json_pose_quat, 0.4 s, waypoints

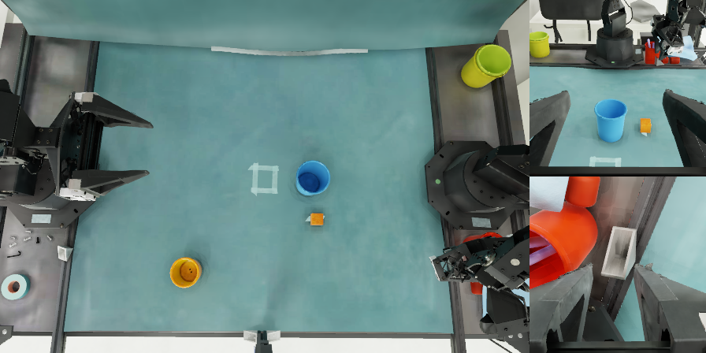R -149 -416 67, 10 -28 -96, -28 91 -29, 28. L -3 180 309, -1 -100 -4, -100 1 2, 66. Camera -146 3 788, 21 -1 -98, 1 -100 1
{"right": {"position": [-0.149, -0.416, 0.067], "rotation": [0.030, -0.150, 0.977, -0.146], "gripper": 0.028}, "left": {"position": [-0.003, 0.180, 0.309], "rotation": [0.499, 0.513, -0.506, 0.481], "gripper": 0.066}}

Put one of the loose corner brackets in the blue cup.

{"right": {"position": [-0.149, -0.420, 0.047], "rotation": [0.025, -0.153, 0.976, -0.151], "gripper": 0.027}}
